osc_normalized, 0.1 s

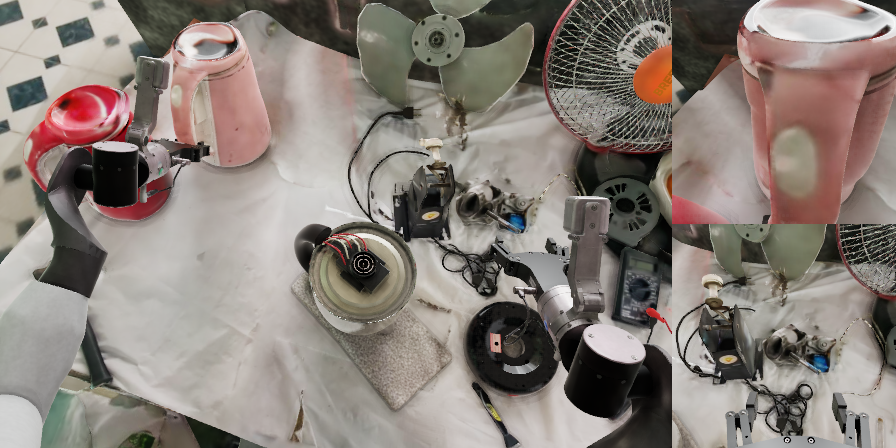R 463 -225 211, 80 13 -59, 15 -99 -2, 71. L 597 368 119, 70 1 -72, 0 -100 -1, 36. Camera 129 1 901, 42 8 -91, 18 -98 0

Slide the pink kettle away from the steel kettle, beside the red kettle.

[0.000, 0.000, 0.000, 0.000, 0.000, 0.000, -1.00, -0.004, -0.003, -0.001, -0.009, -0.007, 0.087, 1.00]
